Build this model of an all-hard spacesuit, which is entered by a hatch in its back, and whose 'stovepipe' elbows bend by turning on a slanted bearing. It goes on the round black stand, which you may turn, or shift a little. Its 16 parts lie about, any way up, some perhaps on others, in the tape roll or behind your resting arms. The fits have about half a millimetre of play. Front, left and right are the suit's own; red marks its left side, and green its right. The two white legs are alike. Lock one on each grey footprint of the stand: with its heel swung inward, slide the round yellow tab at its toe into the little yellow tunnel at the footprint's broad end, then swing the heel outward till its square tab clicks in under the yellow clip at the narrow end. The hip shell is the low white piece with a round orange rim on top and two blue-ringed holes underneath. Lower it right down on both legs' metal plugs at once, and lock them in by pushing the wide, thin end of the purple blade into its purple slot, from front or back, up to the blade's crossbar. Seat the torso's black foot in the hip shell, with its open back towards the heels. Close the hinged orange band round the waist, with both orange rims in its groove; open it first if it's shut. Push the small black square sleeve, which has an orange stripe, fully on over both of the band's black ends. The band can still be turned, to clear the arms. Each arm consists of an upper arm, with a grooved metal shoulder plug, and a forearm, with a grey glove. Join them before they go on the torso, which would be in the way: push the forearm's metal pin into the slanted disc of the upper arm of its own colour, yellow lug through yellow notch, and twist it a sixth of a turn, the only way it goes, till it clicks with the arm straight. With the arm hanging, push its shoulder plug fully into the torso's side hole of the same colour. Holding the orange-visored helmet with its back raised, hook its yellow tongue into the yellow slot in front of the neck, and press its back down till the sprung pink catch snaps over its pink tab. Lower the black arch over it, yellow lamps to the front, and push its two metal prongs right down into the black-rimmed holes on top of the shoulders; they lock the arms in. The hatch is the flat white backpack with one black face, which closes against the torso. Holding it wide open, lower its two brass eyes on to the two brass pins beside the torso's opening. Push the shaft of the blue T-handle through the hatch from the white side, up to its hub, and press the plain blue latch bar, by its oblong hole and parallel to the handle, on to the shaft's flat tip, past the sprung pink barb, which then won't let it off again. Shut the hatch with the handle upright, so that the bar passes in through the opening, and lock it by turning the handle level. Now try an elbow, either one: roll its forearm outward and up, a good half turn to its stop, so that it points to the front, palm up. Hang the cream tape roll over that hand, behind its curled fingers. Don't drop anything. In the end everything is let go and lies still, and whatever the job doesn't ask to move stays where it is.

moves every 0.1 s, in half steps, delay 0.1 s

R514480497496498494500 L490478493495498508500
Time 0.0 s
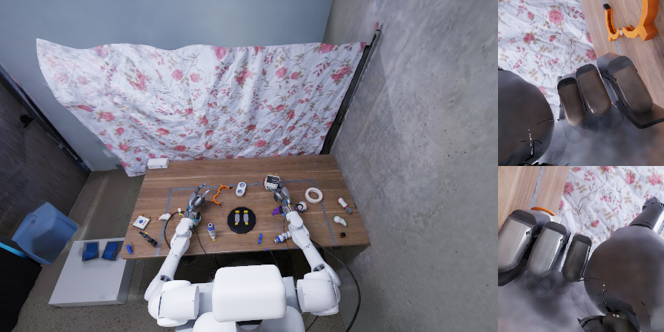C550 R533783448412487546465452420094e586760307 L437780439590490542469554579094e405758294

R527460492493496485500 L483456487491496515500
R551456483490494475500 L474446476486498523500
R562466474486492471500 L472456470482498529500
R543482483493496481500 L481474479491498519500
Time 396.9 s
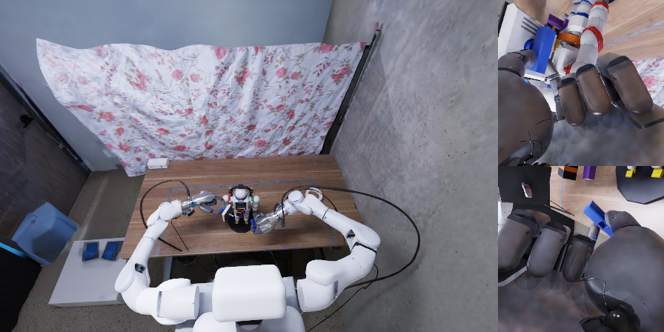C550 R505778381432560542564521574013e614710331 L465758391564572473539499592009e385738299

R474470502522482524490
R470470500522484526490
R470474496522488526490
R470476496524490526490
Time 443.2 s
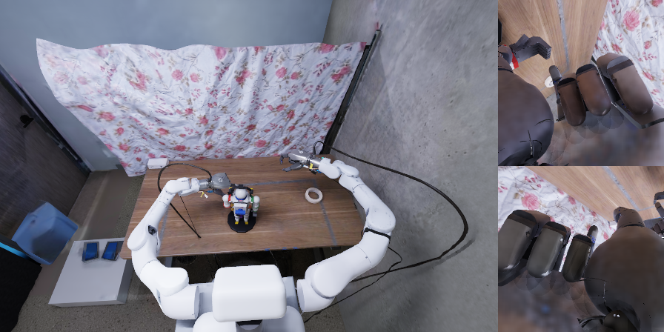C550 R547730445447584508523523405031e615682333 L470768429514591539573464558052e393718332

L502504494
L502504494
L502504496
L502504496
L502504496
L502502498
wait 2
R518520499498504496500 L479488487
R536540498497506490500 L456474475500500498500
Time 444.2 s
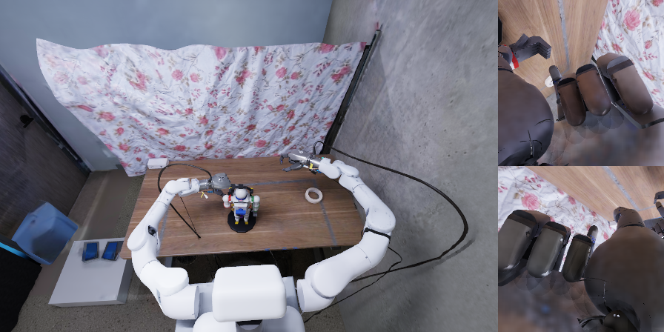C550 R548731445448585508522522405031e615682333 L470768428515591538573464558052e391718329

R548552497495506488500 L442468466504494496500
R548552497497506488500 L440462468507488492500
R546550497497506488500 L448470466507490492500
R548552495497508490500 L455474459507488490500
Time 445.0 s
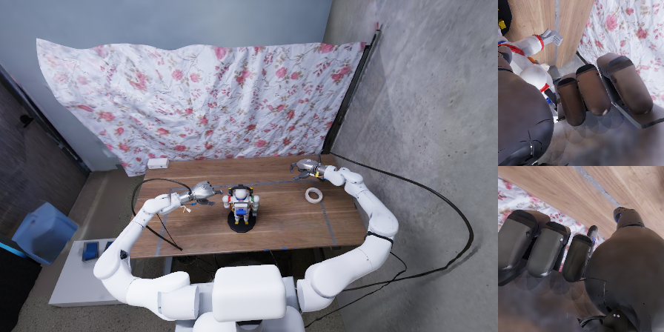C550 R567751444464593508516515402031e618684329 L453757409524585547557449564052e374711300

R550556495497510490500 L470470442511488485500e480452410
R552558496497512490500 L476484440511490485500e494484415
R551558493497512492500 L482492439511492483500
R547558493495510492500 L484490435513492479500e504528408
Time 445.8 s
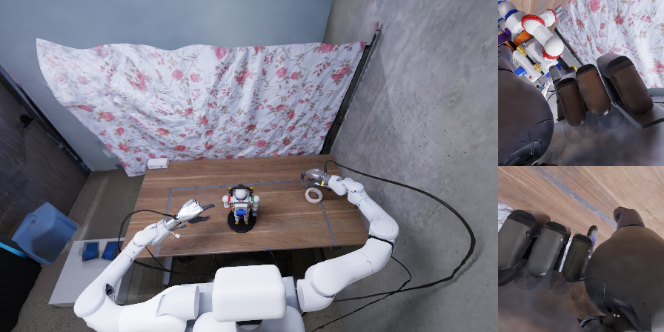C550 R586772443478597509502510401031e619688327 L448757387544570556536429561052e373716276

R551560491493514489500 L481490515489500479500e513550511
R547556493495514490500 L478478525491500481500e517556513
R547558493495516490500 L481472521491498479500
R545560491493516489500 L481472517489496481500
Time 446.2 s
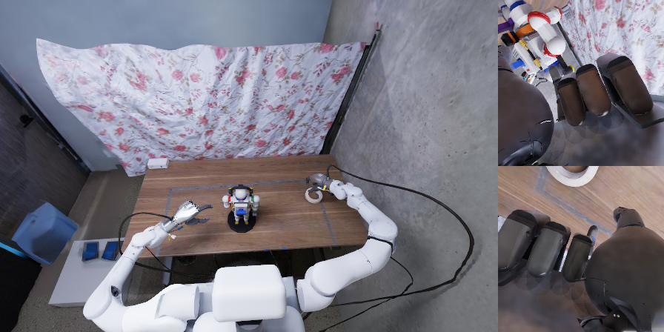C550 R597783443486599508492507401031e619690327 L445755388555567549525431567052e375724276

R543560491493516489500e493502514 L483480511489496483500
R539560493493516489500e489504517 L487488509495496492500e510524497
R540558495493514489500 L491494507e510526495
R534552496495512492500 L491488509
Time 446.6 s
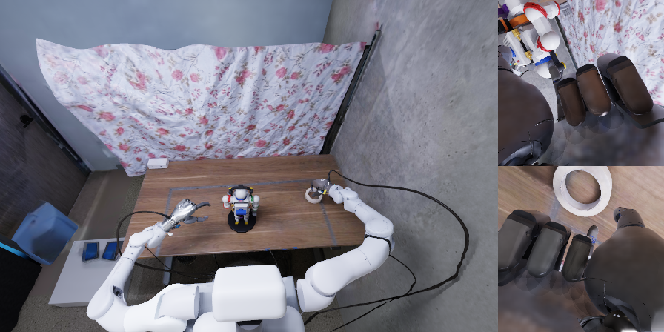C550 R605794442493600505481503402031e618691329 L444754388560566545519433572052e376727276

R526542494495510492500 L489490509
R516536495496506496500 L491494509
R508532497498504498500 L493494510
R506532496 L495494508
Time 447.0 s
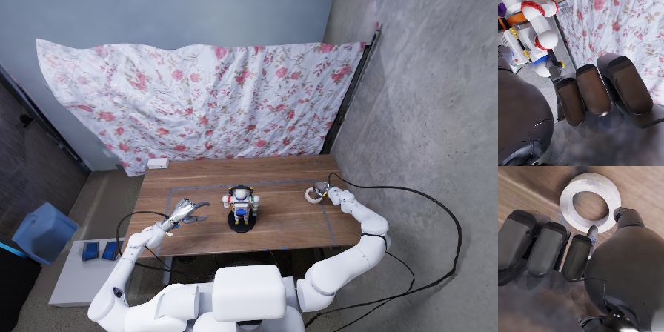C550 R608801442497600503476502403031e616694332 L444753389560566546519433572052e377728276

R506526496 L496496504e506512500
R506522498498502498500 L498498502e506514500
R504518498 L500496502
R502516500
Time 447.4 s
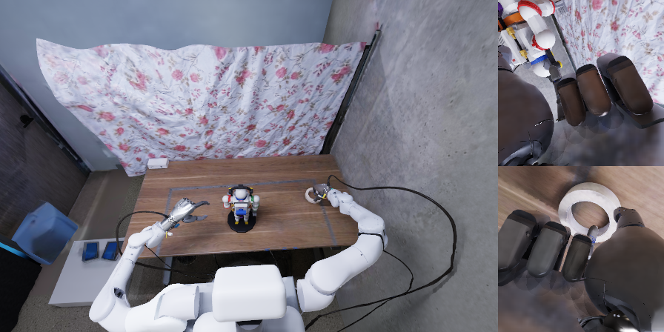C550 R609805441498600502475501403031e615695333 L443753389559566547519432571052e377729276

R504516500500502498500
R504516498
R502512498
R502506498
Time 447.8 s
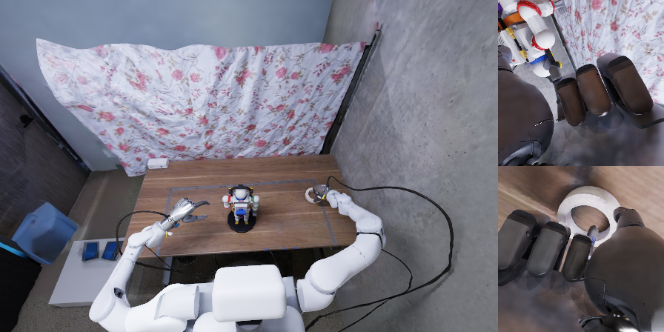C550 R610808441499600502474502403031e614697334 L443753389559566547519432571052e377729276

hold
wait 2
R500518502
R500532502
R500534498
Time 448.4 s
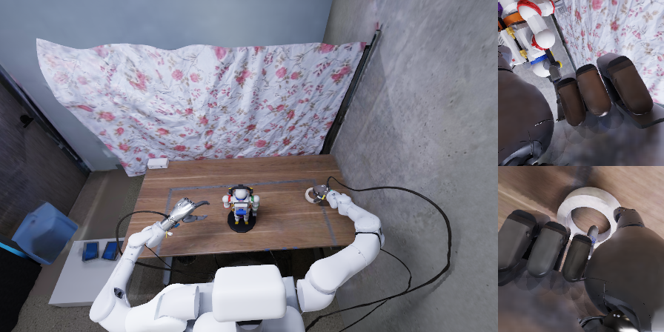C550 R610810442499600503474502403031e613698335 L443753389559566547519432571052e377729276

R500530496
R502524498
R500520498
R500516498
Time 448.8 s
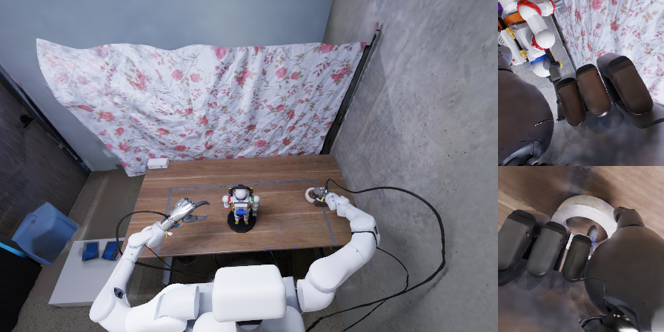C550 R610815442499600502474502403031e611702337 L443753389559566547519432571052e377729276

R500514500
R500514500
R498512500500502498489
R494510500500502498489
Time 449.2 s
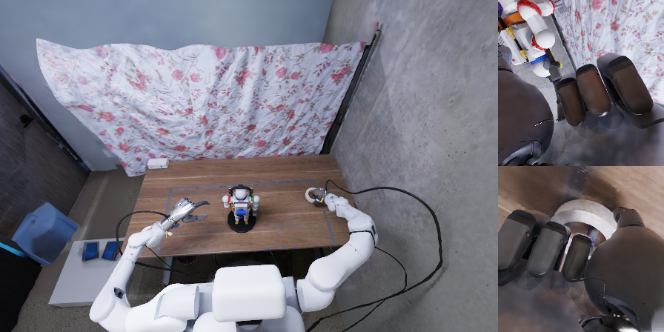C550 R610817442500600502473502404024e610703338 L443753389559566547519432571052e377729276

R492508499500500500486
R494506500500498500490
R498504498500500500485
R498502498498500500486
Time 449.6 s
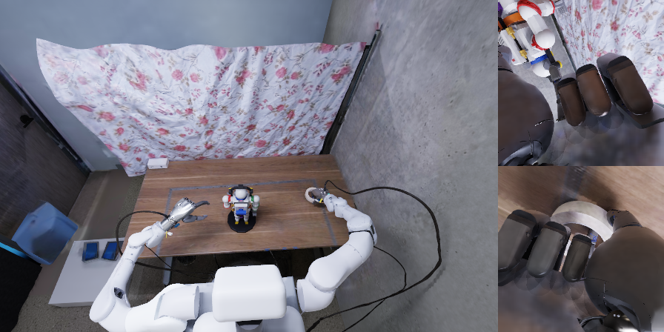C550 R610818442500600503474503404016e610703338 L443753389559566547519432571052e377729276

R498502496498500500486
R498502496
R498504496
R500502498
R500502498
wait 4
R492474493500496504490 L514476505506504504500
R485448489501492508490 L527450510509508509500
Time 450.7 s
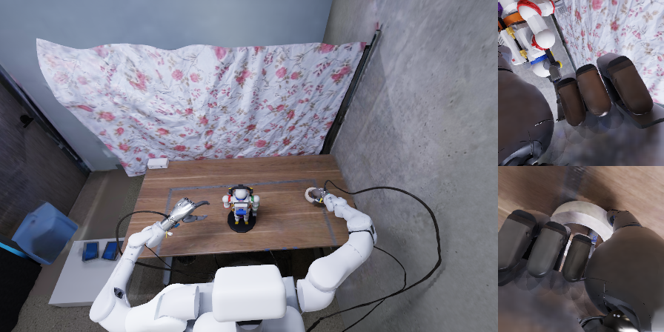C550 R608818441499600501475501403016e611702337 L444752389559566547520432571052e377728277

R469418490503486516490 L541420517513512515500
R455402489505480520490 L547408521517514517500
R443402486506476524490 L553400522519516517500e497484550
R439408482504476526490 L555400522517514517500e500488556
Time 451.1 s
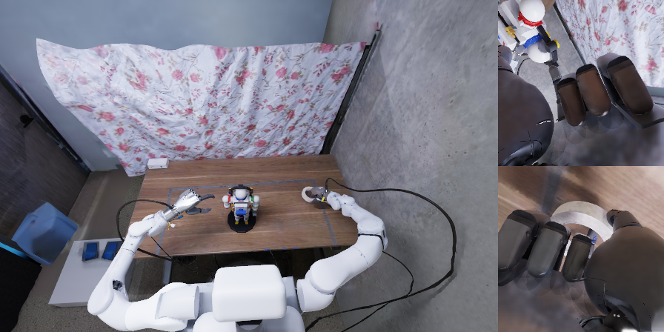C550 R599803435486599499490498401016e616696331 L453736393555568547534429562052e375724284

R437412480504476526490 L557392522517514515491
R435412482504476526490 L557392520517514515491
R433416481502476524490 L557396520519514517493
R431418481502476524490 L557396520519516517500e514478589
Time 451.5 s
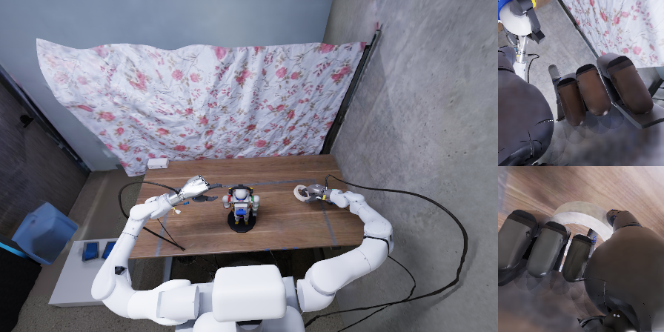C550 R584789427468595494509496401016e618693329 L464716397552569550548428550043e376720297

R427420481502478524490 L561394522519516517500e521476600
R425424483502478522490 L560392526519516517500
R431434487501482518490 L554432532515512513500
R440442492501486514490 L550472537512508507500
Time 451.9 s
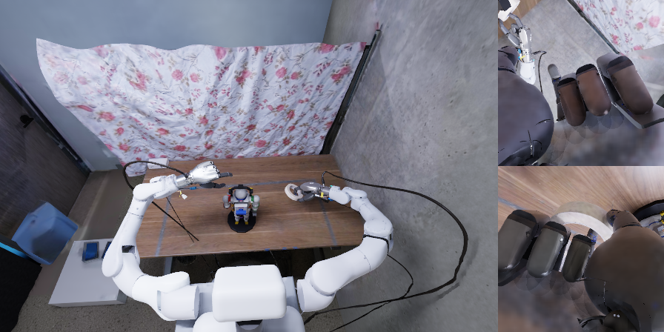C550 R569775422455588486525498403016e618692330 L475699402549569553561429536042e380716314

R445446490501488512490 L548500535506506506500
R443444490501488514490 L529500520
R443442490503488514490 L510496507
R443444490503488512490
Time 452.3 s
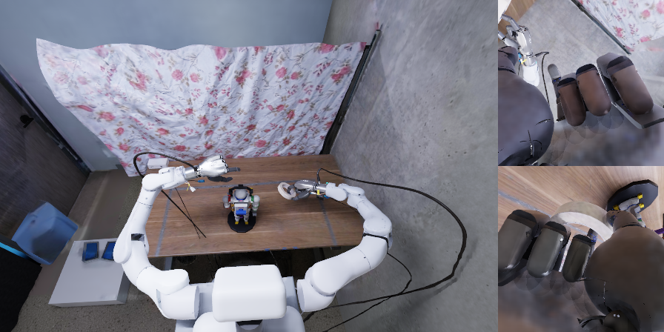C550 R558767418450584481534499406016e617691331 L481698407548569554564430533042e385715323

R443442490501488512490
R442440492501488512490
R444442492501490512490
R445440490501490512490
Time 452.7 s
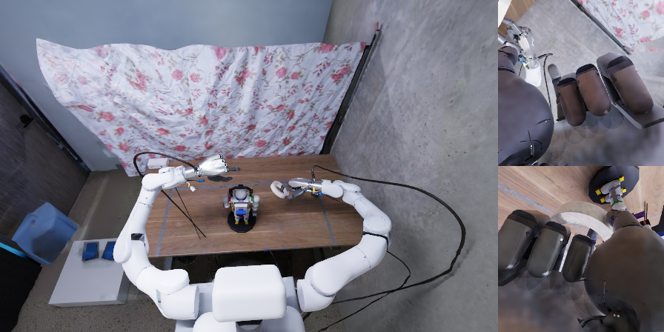C550 R546756414444579475542501409016e616689332 L481699407548569554564430533042e385715323

R447438488501490512490
R447438488503490510490
R447438488503492510490
R447436488503492510490
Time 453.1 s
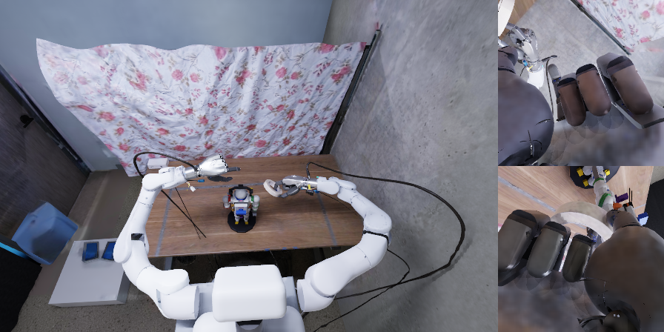C550 R537748410442576471548503412016e616687332 L481699407548569554564430533042e385715323

R449436488503492510490
R451436489503494508490
R451436485503494508490
R451432483503494510490
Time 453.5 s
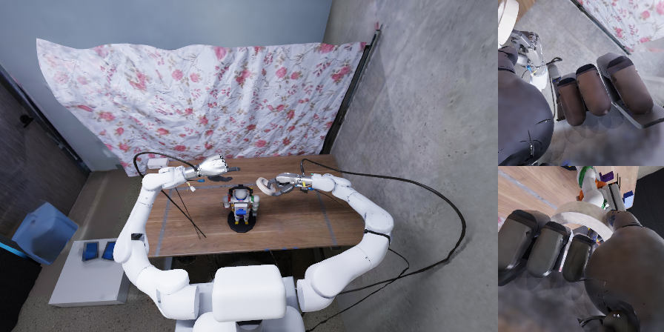C550 R527737406439572467553506415016e616684332 L481699407548569554564430533042e385715323

R453436483503494508490
R453438479504494506490
R451436477505494508490
R451434477505496508490
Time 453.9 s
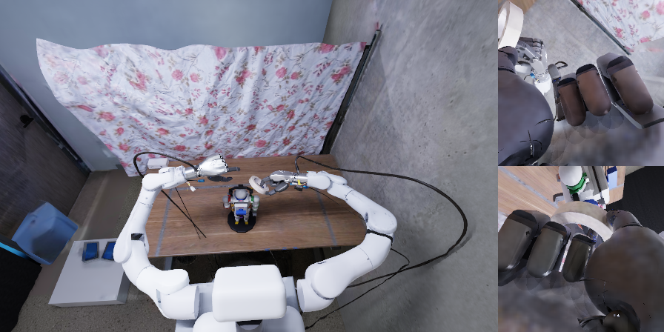C550 R517727401438570465556509418016e617681331 L481699407548569554564430533042e385715323

R453436479506496506490
R457440479506496506490
R471456488506498504490
R476464492506500504490
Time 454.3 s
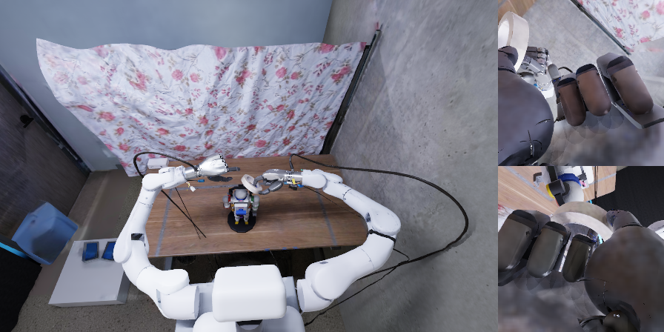C550 R509718396437569464559512420016e617678329 L481699407548569554564430533041e385715323

R476464494
R476464494504498502490e496480500
R480468497e496480502
R484474497
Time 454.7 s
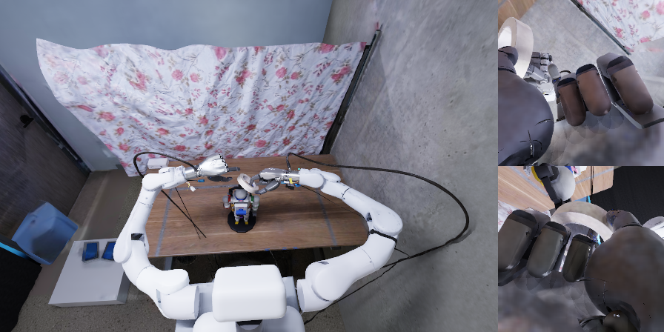C550 R505714394437569464560514421016e617676329 L481699407548569554564430533041e385715323

R488478499504500502490
R488478499
R488480499
R488478499
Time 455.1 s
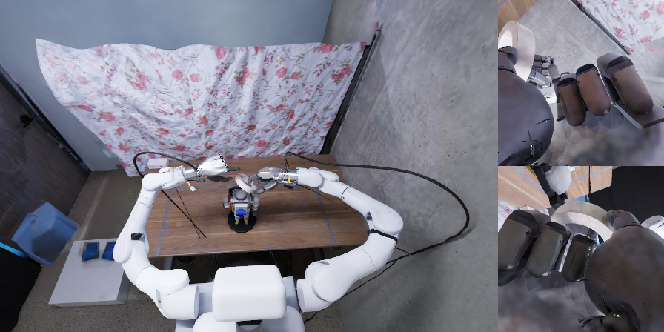C550 R503712392437569464560514421016e617675329 L481699407548569554564430533041e385715323

R488478501
R492482503
R496486504
R498488506
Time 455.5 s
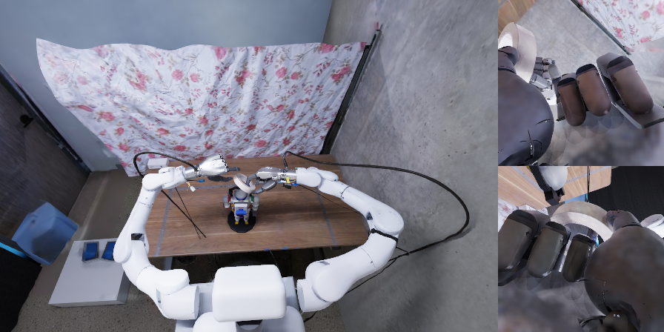C550 R502711392437569464560514421016e617674329 L481699407548569554564430533041e385715323

R500488506
R500488506
R500488506
R500492506
R500496504
